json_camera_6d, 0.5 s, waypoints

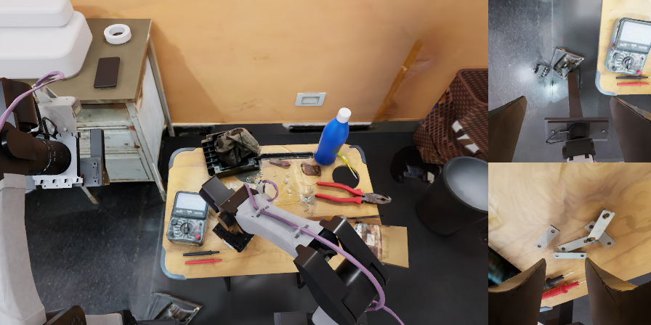R -37 207 827, 0 36 93, 78 58 -22, 40. L -315 32 604, 0 4 100, 100 -5 0, 87. Camera 847, 1 -49 -87
{"right": {"position": [-0.037, 0.207, 0.827], "rotation": [0.624, -0.727, 0.285, 0.781, 0.583, -0.224], "gripper": 0.040}, "left": {"position": [-0.315, 0.032, 0.604], "rotation": [-0.045, -0.998, 0.039, 0.999, -0.045, 0.005], "gripper": 0.087}}

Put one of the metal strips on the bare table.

{"right": {"position": [-0.035, 0.213, 0.834], "rotation": [0.623, -0.725, 0.294, 0.782, 0.574, -0.242], "gripper": 0.041}, "left": {"position": [-0.315, 0.032, 0.604], "rotation": [-0.045, -0.998, 0.038, 0.999, -0.045, 0.005], "gripper": 0.087}}
